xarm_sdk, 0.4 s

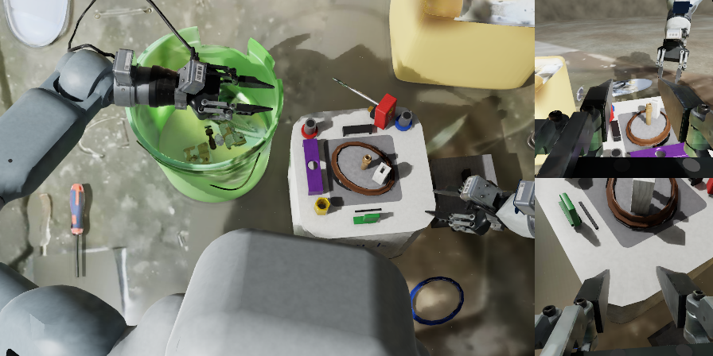R 388 -231 292, 21 67 -72, 97 -24 6, 41. L 468 90 451, 9 -99 -7, -100 -9 -5, 38. Camera -5 9 1450, 32 5 -95, 16 -99 0
right.set_servo_cartesian([387.8, -230.7, 292.5, 174.9, -44.0, 79.8])
right.set_gripper_position(341)
left.set_servo_cartesian([468.3, 89.5, 450.5, -145.5, -85.3, -119.3])
left.set_gripper_position(315)

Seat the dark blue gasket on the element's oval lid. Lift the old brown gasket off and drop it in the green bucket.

right.set_servo_cartesian([367.5, -272.5, 257.6, 173.1, -38.5, 90.3])
right.set_gripper_position(850)
left.set_servo_cartesian([468.7, 62.2, 425.1, -163.9, -75.8, -106.3])
left.set_gripper_position(652)
